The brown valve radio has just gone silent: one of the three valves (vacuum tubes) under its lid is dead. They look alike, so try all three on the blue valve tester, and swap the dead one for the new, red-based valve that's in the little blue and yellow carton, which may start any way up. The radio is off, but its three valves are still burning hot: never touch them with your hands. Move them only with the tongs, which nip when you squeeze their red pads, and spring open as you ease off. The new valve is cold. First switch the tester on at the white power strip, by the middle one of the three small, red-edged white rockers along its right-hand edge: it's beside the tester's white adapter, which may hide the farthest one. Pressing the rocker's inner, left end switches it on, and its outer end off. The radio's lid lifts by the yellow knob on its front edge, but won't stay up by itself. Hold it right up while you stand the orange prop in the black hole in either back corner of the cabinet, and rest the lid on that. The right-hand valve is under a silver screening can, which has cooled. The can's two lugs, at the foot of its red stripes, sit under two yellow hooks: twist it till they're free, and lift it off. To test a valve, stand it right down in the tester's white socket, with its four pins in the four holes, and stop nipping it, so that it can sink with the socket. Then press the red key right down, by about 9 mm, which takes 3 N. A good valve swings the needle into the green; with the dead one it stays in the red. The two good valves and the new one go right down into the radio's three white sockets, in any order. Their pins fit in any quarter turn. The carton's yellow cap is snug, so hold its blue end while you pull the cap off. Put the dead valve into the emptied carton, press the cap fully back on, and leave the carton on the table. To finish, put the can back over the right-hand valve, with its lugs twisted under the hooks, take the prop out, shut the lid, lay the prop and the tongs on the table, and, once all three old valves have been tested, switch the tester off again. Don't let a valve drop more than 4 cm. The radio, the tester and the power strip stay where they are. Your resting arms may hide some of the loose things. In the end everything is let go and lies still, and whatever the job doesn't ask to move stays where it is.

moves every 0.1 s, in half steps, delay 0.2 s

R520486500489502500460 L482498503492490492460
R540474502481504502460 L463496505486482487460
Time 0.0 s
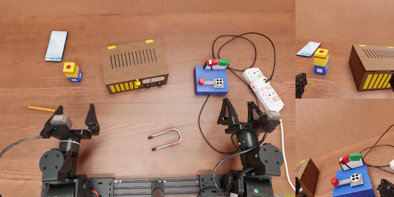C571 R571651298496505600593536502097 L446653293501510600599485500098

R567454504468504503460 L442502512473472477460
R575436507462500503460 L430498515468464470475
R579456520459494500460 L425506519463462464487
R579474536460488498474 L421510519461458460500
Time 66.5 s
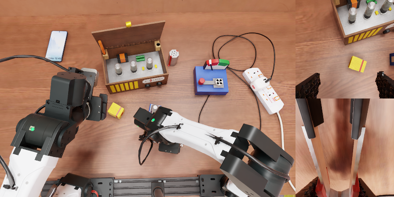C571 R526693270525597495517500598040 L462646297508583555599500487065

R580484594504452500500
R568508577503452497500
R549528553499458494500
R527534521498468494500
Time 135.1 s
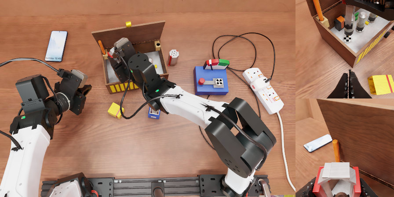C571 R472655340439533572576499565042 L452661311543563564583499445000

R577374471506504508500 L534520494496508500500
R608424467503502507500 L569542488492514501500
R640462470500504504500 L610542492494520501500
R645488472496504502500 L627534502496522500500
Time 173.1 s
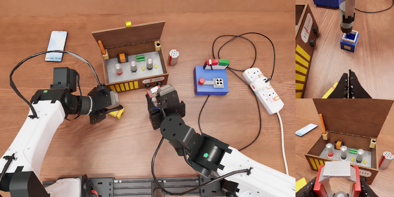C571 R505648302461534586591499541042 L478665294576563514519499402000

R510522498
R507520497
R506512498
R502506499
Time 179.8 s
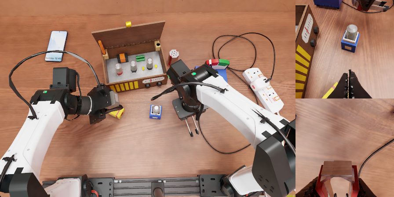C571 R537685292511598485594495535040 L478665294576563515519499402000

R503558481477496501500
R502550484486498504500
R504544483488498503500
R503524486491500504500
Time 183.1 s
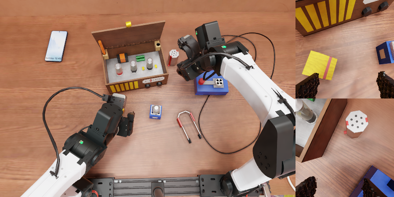C571 R534671340469587539580501560056 L480677292516580558599489488068

R480506554524478520500 L482484529506406499500
R481500526513484514500 L489482529508406499500
R486498508506488508500 L495484528510408498500
R487494501502492506500 L499486529510410498500
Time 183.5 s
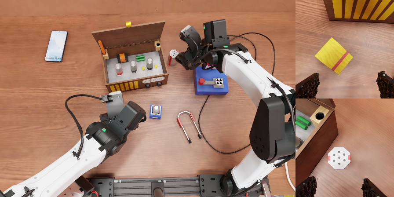C571 R533674351456577547573500568056 L477680293486585551595496532068

R491492504504496505500 L503490527512414497500
R493494505 L502494525511418495500
R495494504 L501500522508420494500
L502500521507432497500
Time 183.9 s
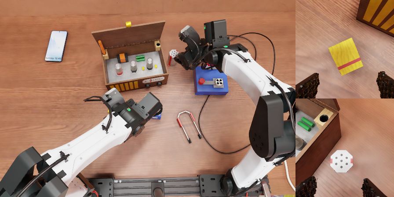C571 R531674351454575547571500570056 L476681295464586536572502569068

L505502517507440497500
L508502514507460497500
L507500512507476497500
L507498510506490498500
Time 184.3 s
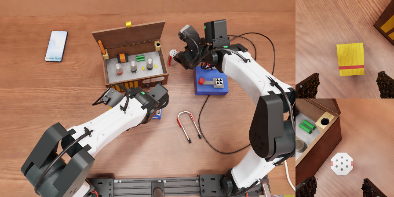C571 R531674351453575547571501571056 L476682296455586523548502588068

L505496511504494500500
L503496512
L503496512
L501498508
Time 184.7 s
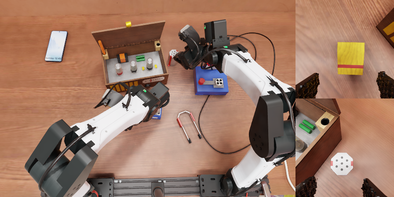C571 R531674351453575547571501571056 L477682296455586523544499590068

L500498504
L500498504
L500498504
L497498503
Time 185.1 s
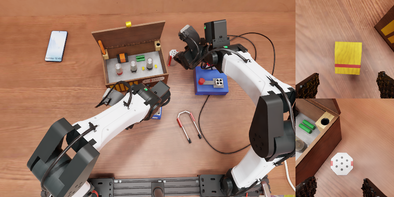C571 R531674351453575547571501571056 L477681297455586522543499590068

hold
hold
hold
hold
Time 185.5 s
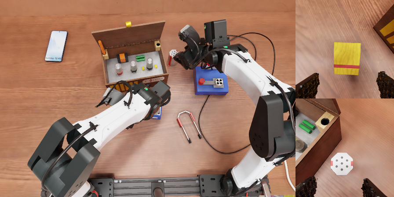C571 R531674351453575547571501571056 L477681298454586523543499590068

hold
R480508515502498499500 L480532494497504503500
R461518530506496498500 L458566488494506507500
R460538533502496499500 L452578490492506508500
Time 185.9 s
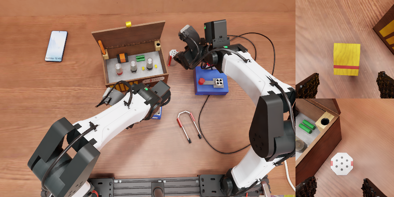C571 R531674352453574547571500571056 L477682298455586524543498590068

R464542528 L461570500492506506500
R473530523500500500500 L480548509494506502500
R479520522 L486534508496504502500
R480506520 L491522500497504503500
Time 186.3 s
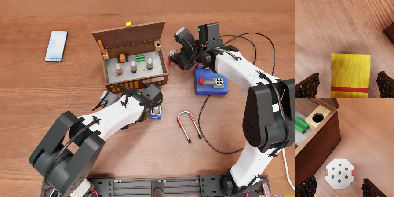C571 R528682355452575546570501571056 L472693300455586524543498590068

R481496517 L491516493495504504500
R480488515 L491512489495504504500
R480484515 L493510490494502502500
R480486515 L493510490
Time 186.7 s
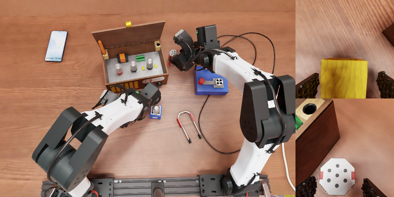C571 R528685355452575545571502571056 L471694301455586525544497590068

R480486515 L493510490
R485490511 L494508492
R494496507 L495506493
L499504498
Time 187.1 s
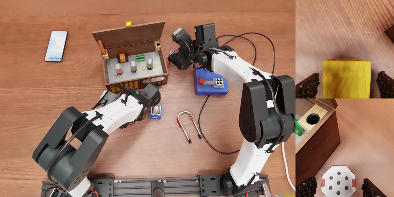C571 R526683357452574546570501571056 L471695300454586524545499589068

hold
hold
hold
hold
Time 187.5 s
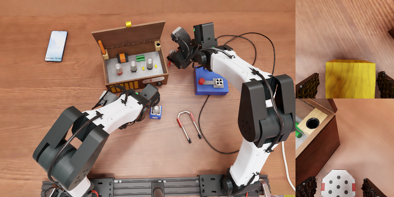C571 R526683357452574547570500571056 L470695300454585523545500589068

R500500500500500500477 L502500499500500500467
R500500500500500500477 L502500499500500500467
R499500498500500500489 L502500499500500500483
R499500498500500500495 L502500499500500500493
R499500498500500500495 L502500499500500500493
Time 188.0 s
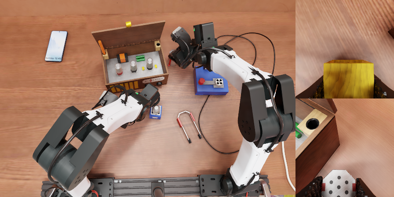C571 R526683357452574547570500571039 L470695300454585523545500589042

R500500500500500500495 L502500499500500500493
R499500498500500500505
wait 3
R500484500503500501500 L514486512507502495490
R500468500505500502500 L527472521511504491490
R500440500507500501500 L528444520511504491490
R500414500507500501500 L531416521513504490504
R497380497509498505500 L535412520508500473500
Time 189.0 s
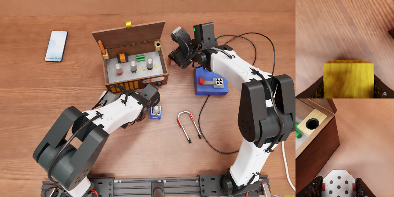C571 R526683357453575546571501571039 L471695300454585524545500589042

R491348504517496510500 L537424519502494455490
R487314506523498512500 L544440511495494439490
R485300500523498512500 L550448509489496429504
R459314485523498512500 L559446505488500422500
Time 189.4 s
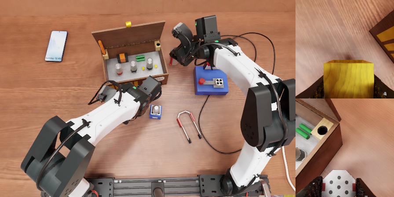C571 R526671356453576545571502571039 L475685302467591523542492590042

R432336473524500509500 L567444504487502419490
R403406446517502508500 L571442502488504416490
R392466431509504505500 L573438503488504416490
R422514440504508505500 L571448489483502416504
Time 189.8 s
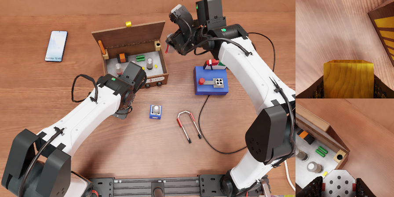C571 R515650353449570551569498572039 L480680302500599513534487593042

R457546456499510503500 L567456480481502417500
R489546490501512502500 L569460479479500416490
R503534512503510501500 L568462477477500416490
R508520514503508501500 L569454483478498414490
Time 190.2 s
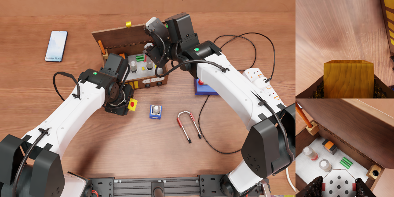C571 R501656345447568552569498573039 L486677301536593503525487596042

R508524503 L568448486480498413504
R511524495495502498500 L565448483479498416500
R509518496 L562444482479498417490
R509518496 L550450485481496432490
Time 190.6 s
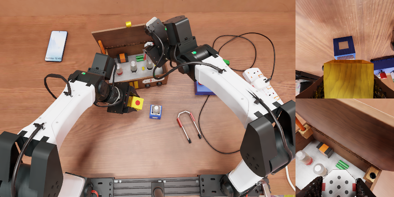C571 R501656348448565555571497570039 L494672301569573498517486598042

R509518496 L538456486482496444504
R509514496 L523466488484498463500
R506508499 L513474490487498475490
L508478492491500484490
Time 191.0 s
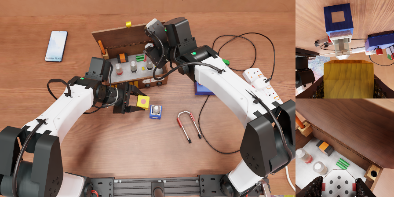C571 R501658347449567554571497570039 L500668300585552496512488598042

L504482494494500487490
L503484497495500489504
L503484497496500491500
L501486497497500493490
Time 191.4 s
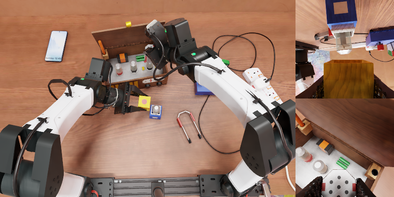C571 R501658347449567554571497570039 L500667300587549495512489599042

L501490497
L500494500500500496504
L500496500
L500498500502500499490
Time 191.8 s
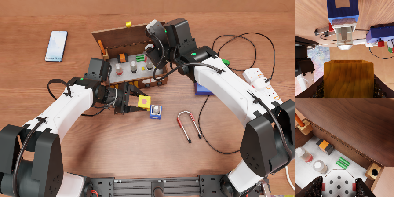C571 R501658347449567554571497570039 L501666299589546494511491599042

hold
hold
R502506499499500498500 L500500500501500502504
R506512498498500494500
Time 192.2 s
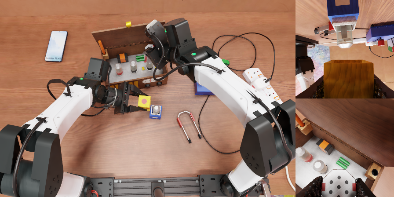C571 R501658347449567554571498570039 L501666299589545494511491599042

R506512498 L500500500501500502490
R504516498
R504518498496500495500
R504522500496500495500 L500500500501500502504
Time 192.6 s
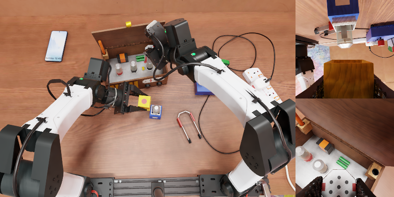C571 R501659346449567554571498571039 L501666299589545494511491599042

R503522501496500495500
R503520501498500494500 L500500500501500502490
R503514501
R503514501
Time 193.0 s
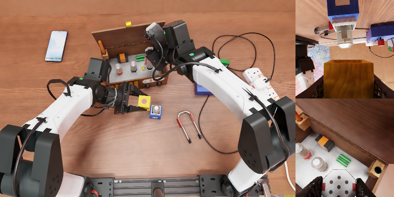C571 R501663346450569552571498571039 L500666299589545494511491599042

R503516501498500496500 L500500500500500500504
R503520501
R501520502498500494500 L500498500502500499490
R502520504
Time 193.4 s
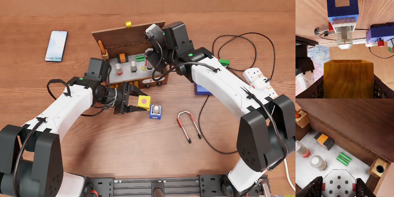C571 R501665346450570551571499571039 L500666299589546494511491599042

R502518504498500494500
R502516504 L500498500500500500504
R500514504498500496500
R500510504 L500500500500500500490
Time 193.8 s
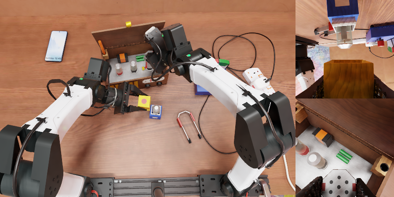C571 R501669346451572549571500571039 L500666299589546494511491599042

R501512506
R501510506500500496500
R500514504 L500500500500500500504
R501514506498500496500
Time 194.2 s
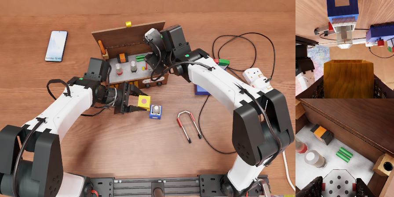C571 R501671346452573548571500571039 L500666299589546494511491599042

R501514506 L500500500500500500490
R500514504
R499516507 L500500500500500500504
R497512508
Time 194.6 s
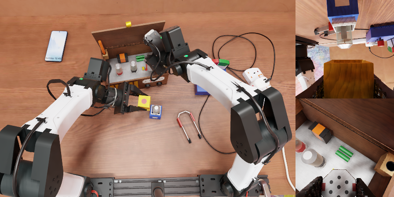C571 R501674347452574547571500571039 L500666299589546494511491599042

R499508507 L500500500500500500490
R500504504
R500498504
R500496504 L500500500500500500504
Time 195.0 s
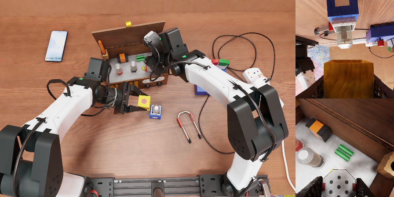C571 R501676347452574547570501571039 L500666299589546494511491599042

R500496504
R500496504 L500500500500500500490
R500496504
R500496504
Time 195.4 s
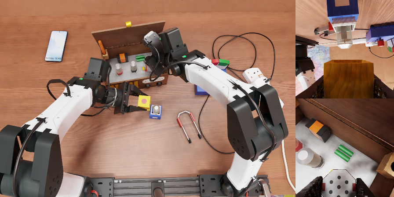C571 R501676347452574547570500571039 L500666299589546494511491599042

R500496504 L500500500500500500504
R500496504
R500496504 L500500500500500500490
R499494503
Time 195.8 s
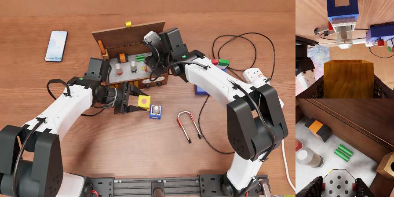C571 R501676347453574547570500571039 L500666299589546494511491599042

R499494503
R497494503
R497494503 L500500500500500500504
R497494503
R498496501 L500500500500500500490
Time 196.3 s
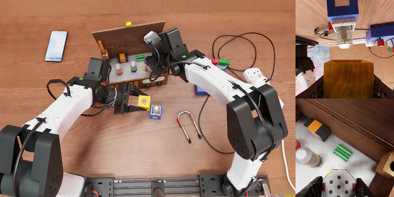C571 R501676347453574547571499571039 L500666299589546494511491599042

hold
hold
L500500500500500500504
R500504500497500499500
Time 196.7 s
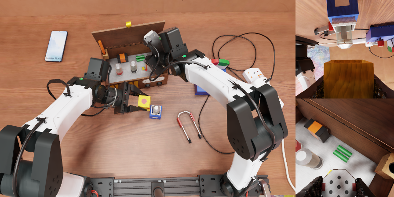C571 R501676348453574548571499571039 L500666299589546494511491599042

R500510500 L500500500500500500490
R499516498
R501518497497500497500
R501514497 L500500500500500500504
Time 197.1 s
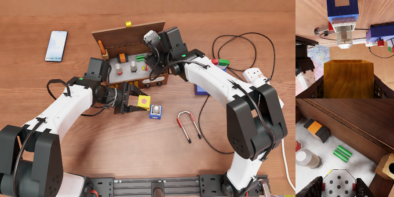C571 R501676348453575547571500571039 L500666299589546494511491599042

R499512498 L500500500500500500490
R499510498 L500500500500500500493
R501510497 L500500500500500500493
R501510497 L500500500500500500493
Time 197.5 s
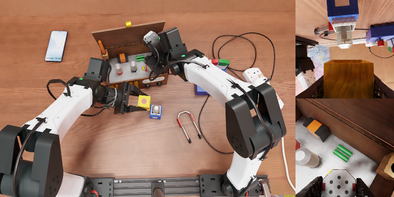C571 R501677348453575547570500571039 L500666299589546494511491599042

R501510497
R501510497
R499508498
R499504498
hold
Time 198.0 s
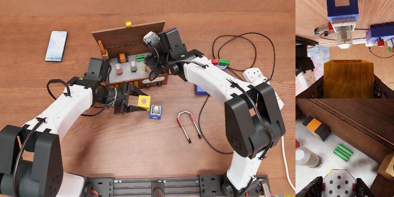C571 R501678348453575546570500571039 L500666299589546494511491599042

hold
R502502499501510502500
R502502499501522502500
R506504499501534502500
R508504499501542502500
R514506496499548503500
R517508493498550501500
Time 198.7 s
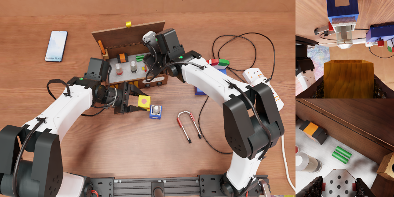C571 R500677349457574552577500563039 L500666299589546494511491599042

R518508490498550501500
R518508492497554503500
R518508492495558504500
R520508491496562506500
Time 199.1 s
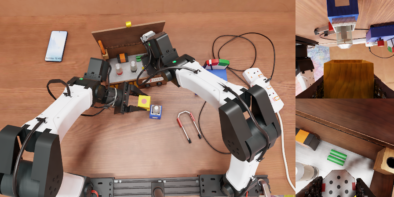C571 R500677349468574559586497550040 L500666299589546494511491599042

R520506496497562508500
R522506499497560508490
R521506504500550509490
R523506508500542509504
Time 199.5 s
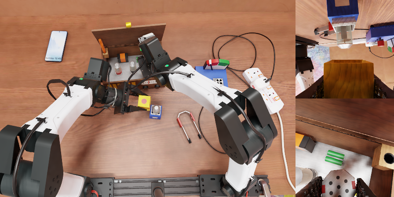C571 R499677347480575563594496534040 L500666299589546494511491599042

R523506508500534509500
R520506506500530509490
R520506506500528509490
R520506506500528509504
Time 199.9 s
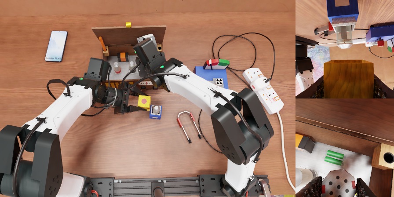C571 R499677347483575564596496529040 L500666299589546494511491599042

R520506506500526509500
R518506507500524509490
R518506507500522509490
R518506507500518509490
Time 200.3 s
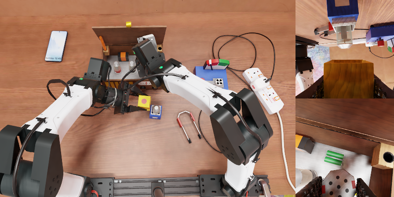C571 R499677347485574565597496526040 L500666299589546494511491599042

R516506506499516507490
R515506504497512508490
R512506503498508505490
R510506502498506505490
